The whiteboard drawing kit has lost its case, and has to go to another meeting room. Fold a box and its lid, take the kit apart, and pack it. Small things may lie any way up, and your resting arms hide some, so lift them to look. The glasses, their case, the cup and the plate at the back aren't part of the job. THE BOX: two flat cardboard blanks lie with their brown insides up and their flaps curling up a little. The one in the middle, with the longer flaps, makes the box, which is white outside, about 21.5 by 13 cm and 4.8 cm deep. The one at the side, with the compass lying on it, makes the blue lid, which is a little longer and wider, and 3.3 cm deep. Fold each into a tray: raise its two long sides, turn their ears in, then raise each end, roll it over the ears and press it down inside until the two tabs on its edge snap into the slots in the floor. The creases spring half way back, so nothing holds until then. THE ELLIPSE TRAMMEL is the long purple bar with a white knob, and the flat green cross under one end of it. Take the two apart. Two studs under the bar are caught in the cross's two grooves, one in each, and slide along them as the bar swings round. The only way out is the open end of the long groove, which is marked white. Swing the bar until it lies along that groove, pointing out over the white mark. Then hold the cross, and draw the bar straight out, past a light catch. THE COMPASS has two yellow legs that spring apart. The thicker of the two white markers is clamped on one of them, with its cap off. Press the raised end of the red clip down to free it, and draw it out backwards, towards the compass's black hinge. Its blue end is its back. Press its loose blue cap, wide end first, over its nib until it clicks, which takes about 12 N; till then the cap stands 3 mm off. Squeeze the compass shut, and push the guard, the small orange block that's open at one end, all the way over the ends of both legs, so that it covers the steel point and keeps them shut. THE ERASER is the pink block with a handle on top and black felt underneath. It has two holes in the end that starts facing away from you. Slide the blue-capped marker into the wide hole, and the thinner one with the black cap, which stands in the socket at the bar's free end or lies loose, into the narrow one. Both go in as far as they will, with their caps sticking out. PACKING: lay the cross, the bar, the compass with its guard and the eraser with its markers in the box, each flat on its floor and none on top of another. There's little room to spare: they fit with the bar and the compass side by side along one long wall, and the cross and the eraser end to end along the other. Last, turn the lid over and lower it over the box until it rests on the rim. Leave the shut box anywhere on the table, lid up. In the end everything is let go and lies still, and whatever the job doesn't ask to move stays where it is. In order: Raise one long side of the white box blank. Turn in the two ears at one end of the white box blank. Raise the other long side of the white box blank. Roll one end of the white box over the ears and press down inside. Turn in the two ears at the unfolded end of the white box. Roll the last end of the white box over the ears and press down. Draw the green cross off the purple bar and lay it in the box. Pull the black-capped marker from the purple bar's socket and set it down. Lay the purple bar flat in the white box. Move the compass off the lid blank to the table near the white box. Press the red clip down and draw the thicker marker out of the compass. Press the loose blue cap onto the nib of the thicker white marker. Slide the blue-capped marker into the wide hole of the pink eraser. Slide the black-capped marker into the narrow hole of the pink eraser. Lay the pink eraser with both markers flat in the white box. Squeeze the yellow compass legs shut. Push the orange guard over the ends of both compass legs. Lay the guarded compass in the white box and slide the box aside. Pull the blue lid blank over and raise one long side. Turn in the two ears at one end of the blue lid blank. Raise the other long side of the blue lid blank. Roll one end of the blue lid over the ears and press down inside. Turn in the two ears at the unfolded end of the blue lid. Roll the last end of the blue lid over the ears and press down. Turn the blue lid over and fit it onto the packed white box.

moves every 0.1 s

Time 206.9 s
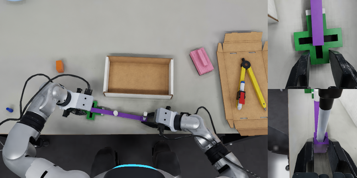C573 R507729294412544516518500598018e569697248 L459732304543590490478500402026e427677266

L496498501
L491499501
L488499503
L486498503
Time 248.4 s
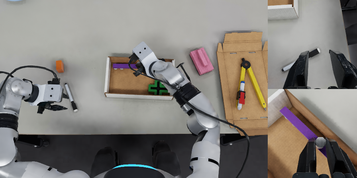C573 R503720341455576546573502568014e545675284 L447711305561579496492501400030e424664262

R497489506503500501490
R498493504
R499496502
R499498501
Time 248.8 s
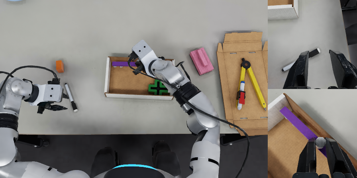C573 R503719342455575548573501568014e544674284 L447711305561579496492501400030e424664262

R499498501
R499502502
R498506503499501500490
R499507503
R501508502
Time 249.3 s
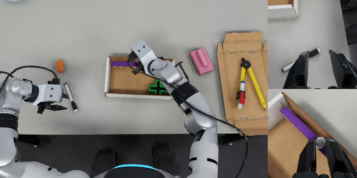C573 R502720343455576547574502567014e543675284 L447711305561579496492501400030e424664262

R501506503
R499507502
R500509501
R501510500
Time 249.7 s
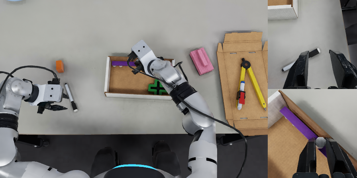C573 R502722344455575548574502567014e542676284 L447711305561579496492501400030e424664262

R501509500
R500505499
R500503499
R500502499
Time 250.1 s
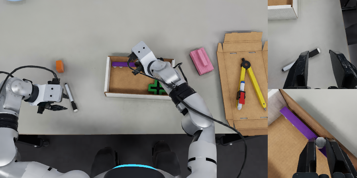C573 R502724344455575548574502567014e541676284 L447711305561579496492501400030e424664262

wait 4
R500504499
R500506499
R500504499
R500503499
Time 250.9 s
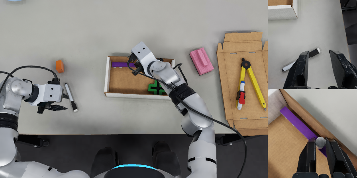C573 R502724344455575548574502567014e541677284 L447711305561579496492501400030e424664262

R500502498499500499514
R501502498499500499507
R501502498
hold
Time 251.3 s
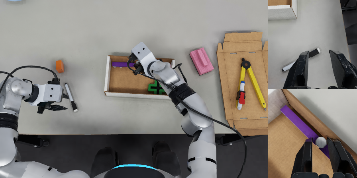C573 R502725343455576548574502567021e541677284 L447711305561579496492501400030e424664262

R500495498
R500490498
R499483499
R498477500
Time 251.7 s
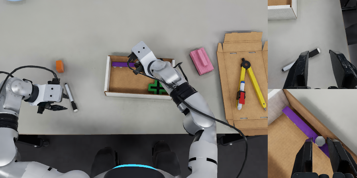C573 R503721343456576547574501567020e543675284 L447711305561579496492501400030e424664262

R502469499500501501540
R506464497500502501540
R519474495500504502540
R529487493500507502529
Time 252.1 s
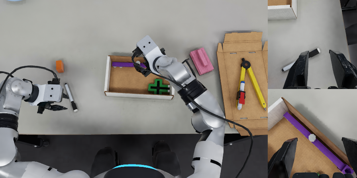C573 R509712343459576550577500564072e548671284 L447711305561579496492501400030e424664262

R535495493501508502517
R533496493502508502506
R534495494502508502500
R534495494502508503500
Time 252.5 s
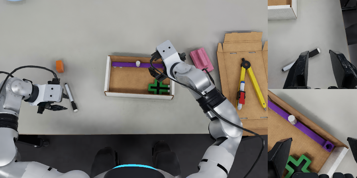C573 R523713340465576555584499555082e560673278 L447711305561579496492501400030e424664262

R536494494502509503500
R536494495503509503500
R535493496503509503500e520506482
R536494497503509503500e518506482
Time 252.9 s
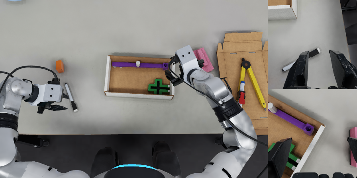C573 R536713336470575560590500545082e568674272 L447711305561579496492501400030e424664262

R539493497504509501500
R542492498504510501500
R525493500504506501500
R524494500503506502500
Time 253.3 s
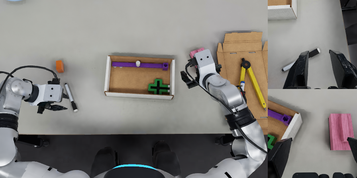C573 R549713335477573564593499536082e573675265 L447711305561579496492501400030e424664262

R530495498503507502500
R541495496503510502500
R541494497504510502500
R541494497504510502500
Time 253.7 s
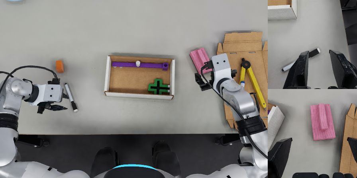C573 R562713332484572568597498525082e577674260 L447711305561579496492501400030e424664262

R542494497504510502500
R543494497503511501500
R544494497504511501500
R545495496503511501500
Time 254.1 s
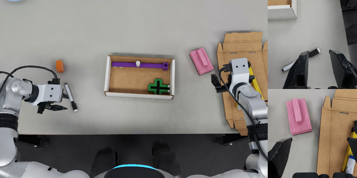C573 R576713330491570571599499514082e579672255 L447711305561579496492501400030e424664262

R531495498503507501500
R531494498503507500500
R536496496503509500500
R541496495503510500500
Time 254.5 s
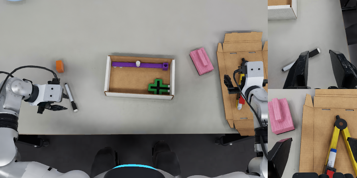C573 R586712328496568573600500506082e580671253 L447711305561579496492501400030e424664262

R533495497502508500500
R528498497502507499500
R525501497501506499500
R522502497501505499500
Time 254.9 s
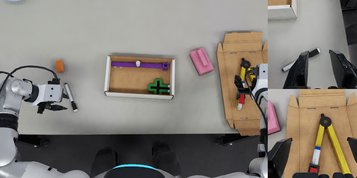C573 R594712327501567574600500499082e580671253 L447711305561579496492501400030e424664262

R519503497501504500500
R515503497501503500500
R514502497501503500500
R513503497500503499500
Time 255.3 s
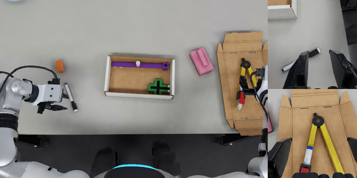C573 R598713327503566575600500496082e580672253 L447711305561579496492501400030e424664262

R513503497500504499500
R512503497500503499500
R510501498
R507501498
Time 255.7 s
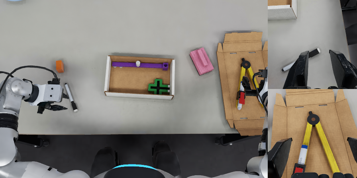C573 R601714326505566575600499494082e580673253 L447711305561579496492501400030e424664262

R505500498
R504499498
R504499498
R504499498
R504499498
R504499498
R504499498
R504500498
R504500498
R504499498
R504500498
R503500498
R504500498
R503500498
R503499498
R503499498
R503499499
R503499499
R503499498
R503499498
R503499499
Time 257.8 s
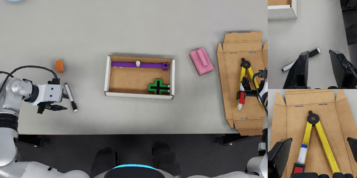C573 R601715326505566575600499494082e580673253 L447711305561579496492501400030e424664262

R503498499
R504498499
R503499499
R503499499
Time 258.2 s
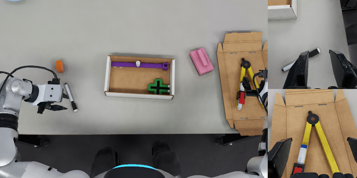C573 R601715326505566575600499494082e579673254 L447711305561579496492501400030e424664262

R501509504497503500490
R498519509493504501490
R499526508491504500494
R504527503491504499500
